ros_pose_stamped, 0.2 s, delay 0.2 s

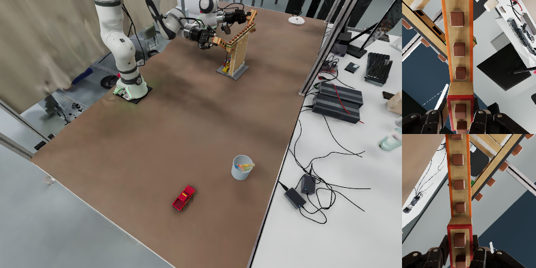R 410 -180 298, 98 -19 7, 7 63 77, 36. L 462 224 297, 96 15 22, 8 64 -77, 37. Camera 850 -1135 850, -29 50 -82, 87 49 -1
right_pose: {position: {x: 0.4095, y: -0.1798, z: 0.2979}, orientation: {x: 0.350, y: 0.586, z: 0.251, w: 0.687}}
right_gripper: {position: 0.0360}
left_pose: {position: {x: 0.4623, y: 0.2241, z: 0.2973}, orientation: {x: -0.315, y: 0.539, z: -0.287, w: 0.727}}
left_gripper: {position: 0.0367}

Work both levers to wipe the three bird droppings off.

right_pose: {position: {x: 0.4092, y: -0.1806, z: 0.2979}, orientation: {x: 0.350, y: 0.586, z: 0.250, w: 0.687}}
right_gripper: {position: 0.0003}
left_gripper: {position: 0.0003}
